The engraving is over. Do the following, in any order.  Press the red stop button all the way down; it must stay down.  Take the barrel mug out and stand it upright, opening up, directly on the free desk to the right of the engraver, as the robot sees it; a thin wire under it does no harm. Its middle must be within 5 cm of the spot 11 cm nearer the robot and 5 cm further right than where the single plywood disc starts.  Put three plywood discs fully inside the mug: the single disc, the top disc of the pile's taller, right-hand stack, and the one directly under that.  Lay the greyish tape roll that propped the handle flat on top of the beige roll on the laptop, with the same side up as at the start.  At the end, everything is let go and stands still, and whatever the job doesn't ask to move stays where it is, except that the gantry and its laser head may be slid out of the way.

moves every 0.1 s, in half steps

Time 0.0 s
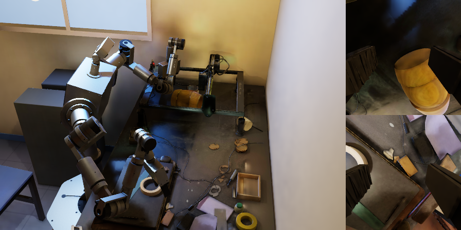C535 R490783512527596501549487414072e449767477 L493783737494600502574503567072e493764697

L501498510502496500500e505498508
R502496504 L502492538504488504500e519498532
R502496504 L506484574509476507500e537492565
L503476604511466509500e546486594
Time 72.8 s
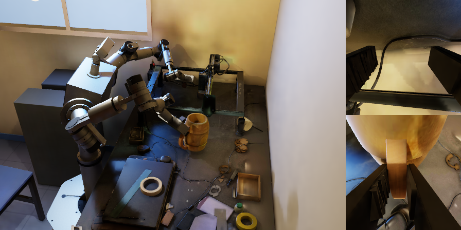C535 R517781610545579541567501425019e475679522 L528800781527561575406500533071e486735789

hold
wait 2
R498512502
R498524504498500498490
R498530502496500496490
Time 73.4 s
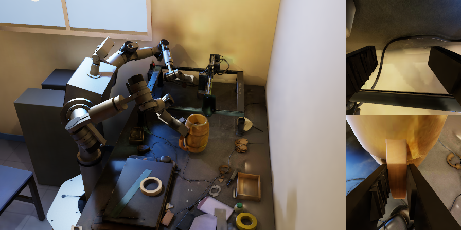C535 R517784611546579541566500425019e476680524 L528800781527561575406500533071e486735789

R496526502
R496518502
R500510500
R500508500
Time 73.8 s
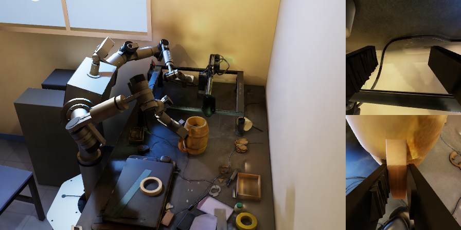C535 R516787611546579540567499425019e477681526 L528800781527561575406500533071e486735789

R500508500
R500506500498500500527
R500502500498500500527
R500500500500500500514
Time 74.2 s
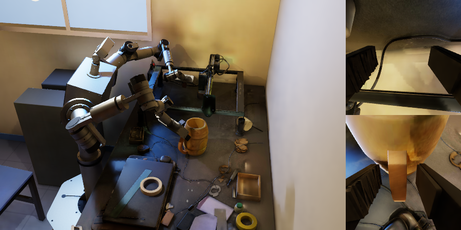C535 R517787611546579540566499425046e477681527 L528800781527561575406500533071e486735789

hold
hold
hold
R493490495
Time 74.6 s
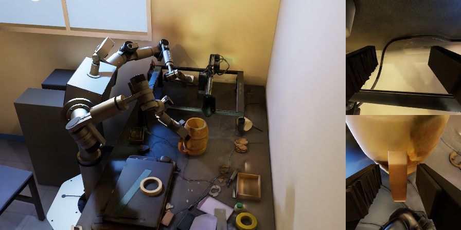C535 R517787611546579540566499425046e477681526 L528800781527561575406500533071e486735789

R489482491
R487478489500500500516
R487478489500500500516
R487476489
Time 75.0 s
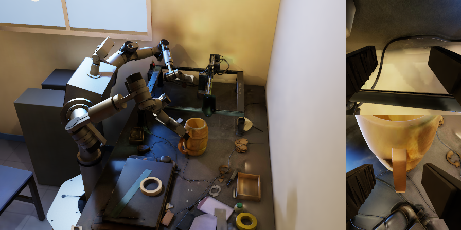C535 R514783609546579540566499425062e475678523 L528800781527561575406500533071e486735789

R487476489
R491482491
R491482491500500500511
R489480489500500500511
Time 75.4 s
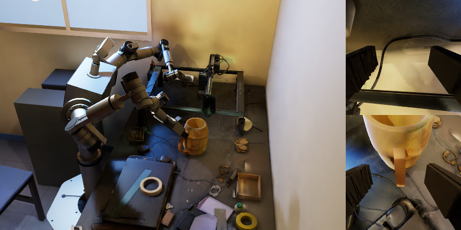C535 R512779607546579540566499425071e472675521 L528800781527561575406500533071e486735789

R493486495
R500496500
hold
hold
R540484474504510498500e491498475
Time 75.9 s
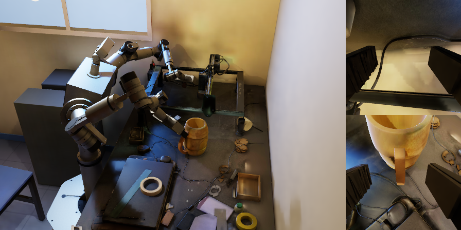C535 R512777606547579540565499424072e470675517 L528800781527561575406500533071e486735789

R623446409516534494500e474496424
R675418347523552492500e457498390
R640432359519544494500e461502410
R560470434510518497500e482504460
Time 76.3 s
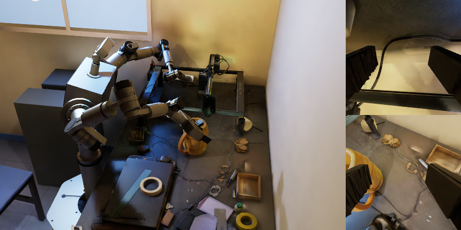C535 R540764581561572534542507409072e465674502 L528800781527561575406500533071e486735789

R511494487
hold
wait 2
L512506497498506500500e494500505
L544514494494526501500e482496518
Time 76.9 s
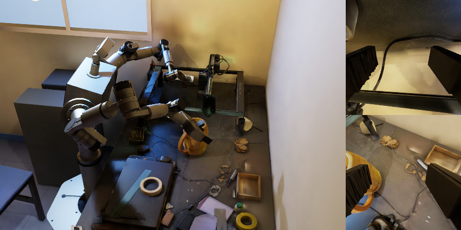C535 R541764581561571534541508409072e464674501 L531801780531562572408501539071e484735790

L575514486494548499500e465490534
L587500481500560498500e458486539
L578488478506558499500e461484532
L549486485508540497500e474486521
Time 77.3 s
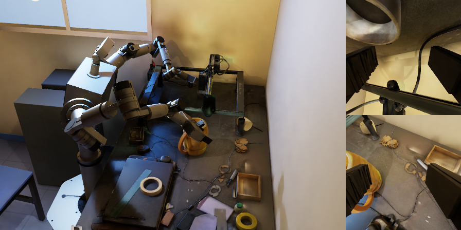C535 R541764581561571534541508409072e464674501 L548801776557561555430501572071e478732796

L518494496504516498500e489492509
hold
hold
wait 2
L500510500500500500494
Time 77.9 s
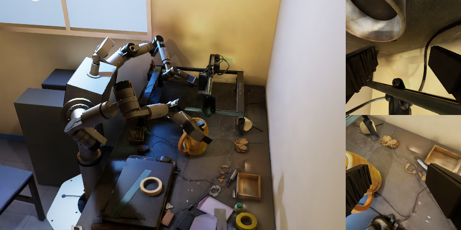C535 R541764581561571534541508409072e464674501 L549801776560560553433501575070e477732797

L500520500500500500494
L500526498500500502487
L500528498500498500487
L500528498500498500487
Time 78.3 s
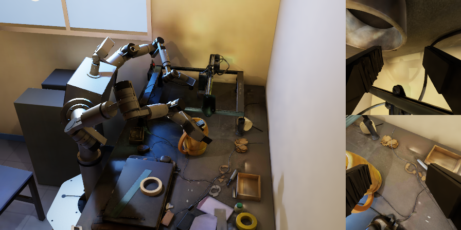C535 R541764581561571534541508409072e464674501 L549806775559560553433500574052e477735796

L498528500500500500487
L500526500500500500487e494524501
L498524500500500500487e494526501
L498516500500500500487
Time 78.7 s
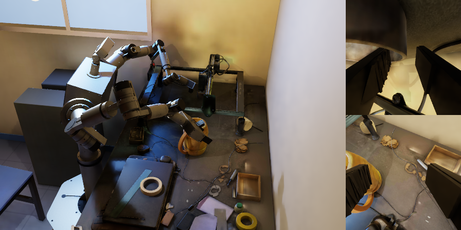C535 R541764581561571534541508409072e464674501 L549810775560560553433500574034e477738795

L498504502500500500487
L500500500500500500487
L500502500500500500487
L500500500498500500489
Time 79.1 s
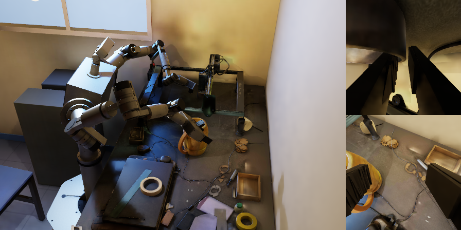C535 R541764581561571534541508409072e464674501 L549811775560560553433500574012e477739795

L500500500500500500491
L500500500500500500493
L500500498500500500494
L500500500500500500495
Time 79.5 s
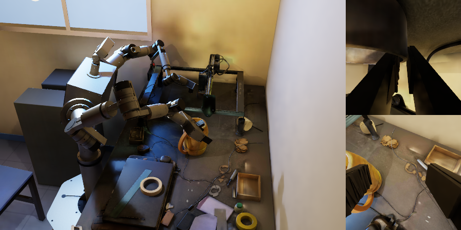C535 R541764581561571534541508409072e464674501 L549811775560560553433500574010e477739795

L500500500500500500504
L500488500
L500476500
L500470500
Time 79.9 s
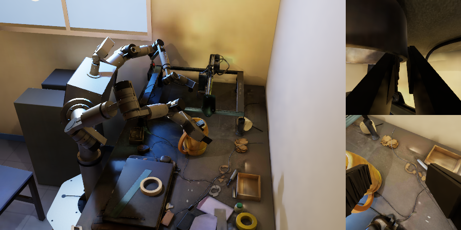C535 R541764581561571534541508409072e464674501 L548809775559560553433500574010e477738796

L502478500
L502480500
L500474500e491500507
L500470500e489502507
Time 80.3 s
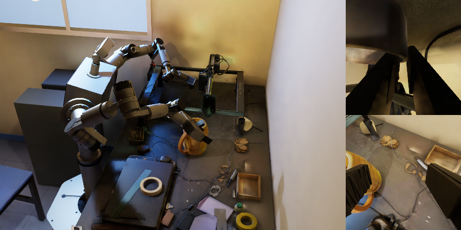C535 R541764581561571534541508409072e464674501 L549803775560560553433501574010e476736797

L498482500
L500492500
hold
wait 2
L500498502e500498500
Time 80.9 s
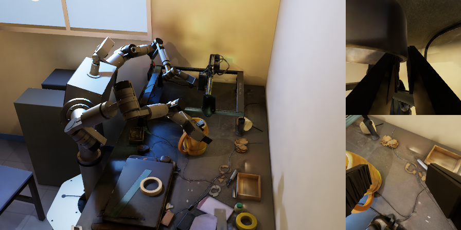C535 R541764581561571534541508409072e464674501 L549801775559560553433501574010e475736797

L496494504499498506500e500496502
L493486507497494510500e500492502
L489478507497492514500e500488502
L484474506496494519500e500486502
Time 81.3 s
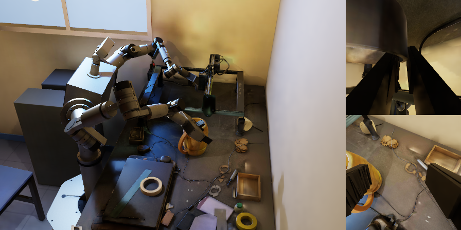C535 R541764581561571534541508409072e464674501 L546799777551567554431494572010e475734797

L480470500490496521500e496484504
L471468493489498525500e497482506
L466464483485500528500e498482504
L463462472481506530500e496484504
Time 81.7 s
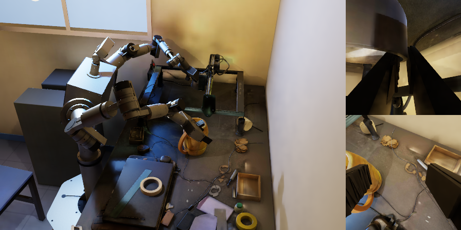C535 R541764581561571534541508409072e464674501 L539792774535581548433486573010e475731798

L456460464479512530500e495484507
L453456457479516528500e495484507
L453454453477520527500e494486505
L455454450476522523500e495488507
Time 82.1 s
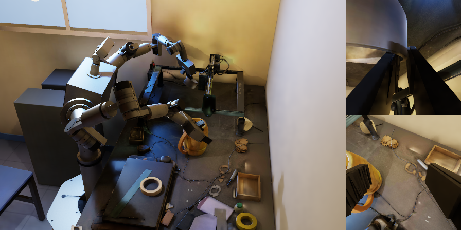C535 R541764581561571534541508409072e464674501 L528783765521593530447485583009e473728800

L455456452478524520500e494490505
L458460458482524516500e494492505
L464464465483520512500e494494505
L473472475487516509500e496496502
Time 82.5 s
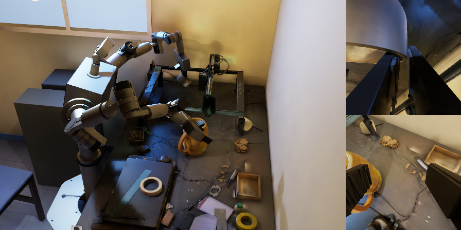C535 R541764581561571534541508409072e464674501 L519776757513598514463491592009e472726801

L486484485492510505500e498496502
L495494494e500498500
hold
hold
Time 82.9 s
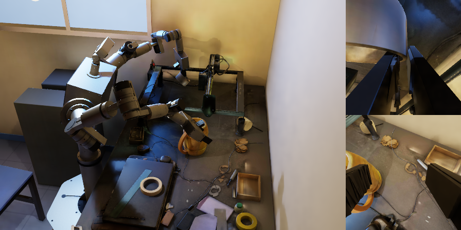C535 R541764581561571534541508409072e464674501 L518774756513598512465493594009e472726801

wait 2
L509504471494506499500e513508491
L531508392477524494500e541526470
L549500294457544490500e576540440
L545470216444562484500e603540405
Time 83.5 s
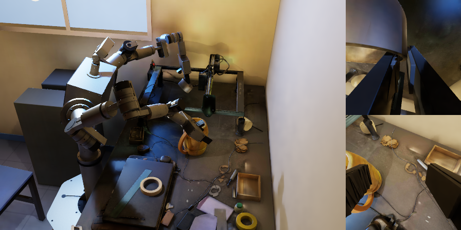C535 R541764581561571534541508409072e464674501 L525774725518597486488516598009e483731791

L517430173442572480500e614524376
L474396171445574477500e608496358
L438382209453570477500e586474360
L423394281466558479500e560466383
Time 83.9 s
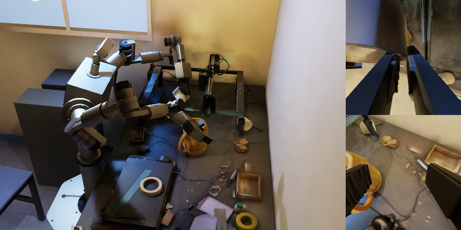C535 R541764581561571534541508409072e464674501 L518754662513581443541548577009e503731766

L441432371481536488500e532472424
L475474452493512495500e511486471
L495494490
L500500500
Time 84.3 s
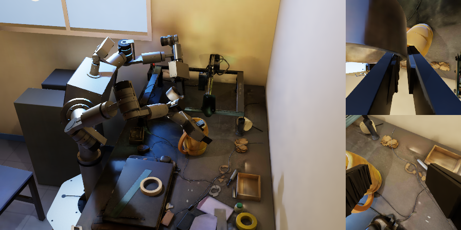C535 R541764581561571534541508409072e464674501 L513748651510577437551550570009e506728757

hold
hold
L501502486498502500500e503500492
L501510452496506502500e509500469
L501524407496508504500e517500434
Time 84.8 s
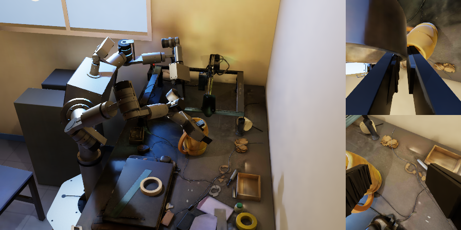C535 R541764581561571534541508409072e464674501 L513749646508576436551552568009e507728755

L499540367496512502500e520498401
L493558336498516498500e516496378
L485576315499516492500e507494355
L476588303498518484500e492492340
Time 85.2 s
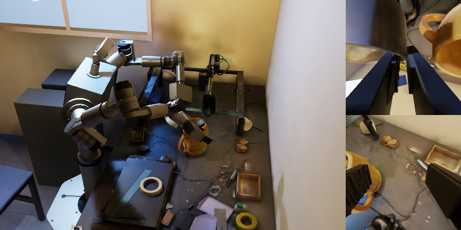C535 R541764581561571534541508409072e464674501 L512762607503574433560553560009e509727726

L464596303499522474500e473492334
L454596310500526464500e455492332
L443586321498530456500e435494340
L437570338495532452500e423496355
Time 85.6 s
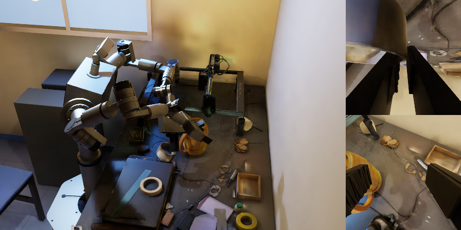C535 R541764581561571534541508409072e464674501 L502780567509570429583534545009e499726693

L431552356495534450500e415498374
L427532379493532452500e415500396
L430518403492530459500e426500421
L443508431493524467500e442502446
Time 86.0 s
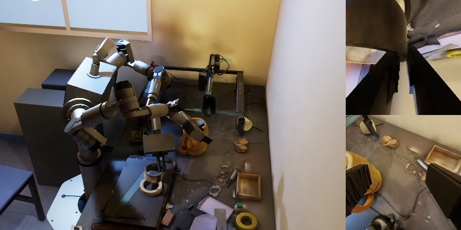C535 R541764581561571534541508409072e464674501 L488786543514562423597506523009e483726672

L464502461496514480500e465502469
L486502485499506492500e487500487
L500500498
hold
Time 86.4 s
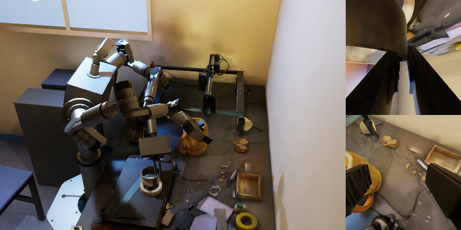C535 R541764581561571534541508409072e464674501 L485787540515560421598500519009e480726669

hold
hold
hold
L502512498
L502524496502500500500
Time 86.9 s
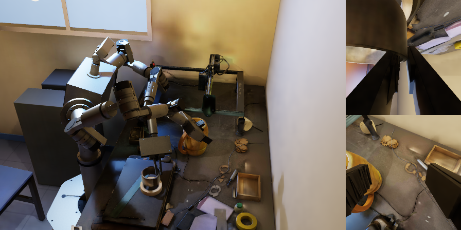C535 R541764581561571534541508409072e464674501 L486787540515560421598500519009e479726669

L501528494
L499528494502500502500
L500528496
L500520498
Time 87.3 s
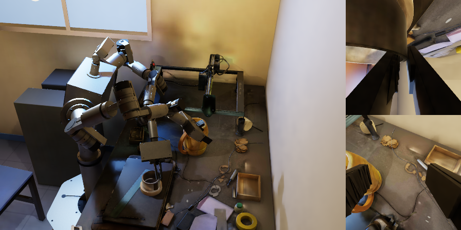C535 R541764581561571534541508409072e464674501 L486793539515561422598500518009e477730667

L500512500
L500508500
L500508500
L500504500502500500517
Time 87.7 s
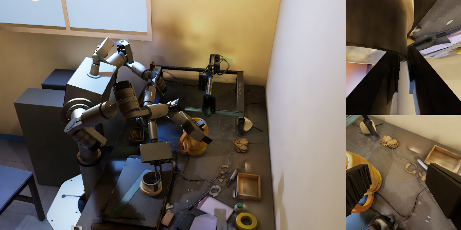C535 R541764581561571534541508409072e464674501 L486794538514561422598500518015e476731667

L500502500502500500517
L500500498500500500505
hold
hold
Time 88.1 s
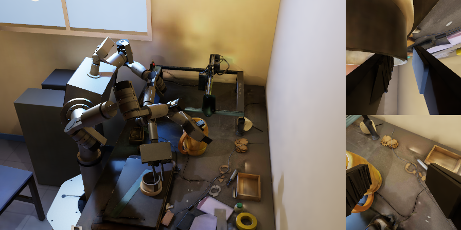C535 R541764581561571534541508409072e464674501 L486795538515562423598500519026e476731666

hold
L500492500
L498484500
L498476502500500500512
L500472504500500500512
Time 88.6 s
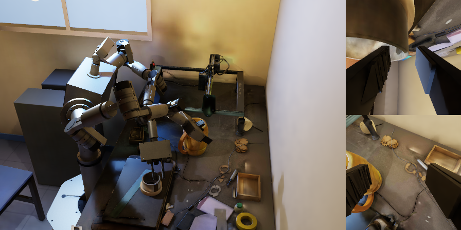C535 R541764581561571534541508409072e464674501 L486792539514562423598500518036e476729667

L500470504
L500476504
L499476506500500500524
L499474510500500500524
